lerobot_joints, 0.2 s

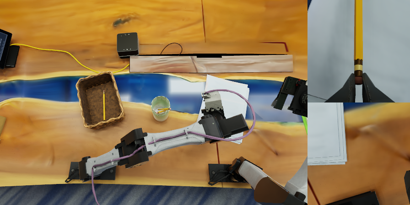R joints -31 71 89 -78 -6 -11, 210 -425 281, 48 -17 -86, -32 -95 1, 87. L joints -75 142 131 -49 -41 -75, 235 -233 105, 73 -20 -65, 5 -94 34, 6. Camera 0 -1 851, 37 5 -93, 2 -100 -4
{"right_j1.pos": -30.7, "right_j2.pos": 70.5, "right_j3.pos": 88.8, "right_j4.pos": -78.0, "right_j5.pos": -5.7, "right_j6.pos": -11.1, "right_grip.pos": 100, "left_j1.pos": -75.0, "left_j2.pos": 142.0, "left_j3.pos": 131.5, "left_j4.pos": -49.1, "left_j5.pos": -40.9, "left_j6.pos": -75.0, "left_grip.pos": 7}

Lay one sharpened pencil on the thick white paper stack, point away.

{"right_j1.pos": -30.7, "right_j2.pos": 70.5, "right_j3.pos": 88.8, "right_j4.pos": -78.0, "right_j5.pos": -5.7, "right_j6.pos": -11.1, "right_grip.pos": 100, "left_j1.pos": -78.0, "left_j2.pos": 149.3, "left_j3.pos": 135.4, "left_j4.pos": -45.9, "left_j5.pos": -51.8, "left_j6.pos": -70.7, "left_grip.pos": 0}
